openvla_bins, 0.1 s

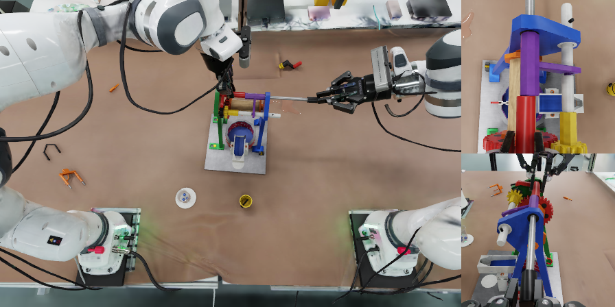R 278 -171 695, -86 9 50, 8 -95 30, 16. L -1 -194 719, 26 47 84, -8 88 -46, 18. Camera 930, -3 -33 -94

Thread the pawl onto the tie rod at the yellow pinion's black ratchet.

127 128 128 128 128 128 1 128 128 128 128 128 128 0
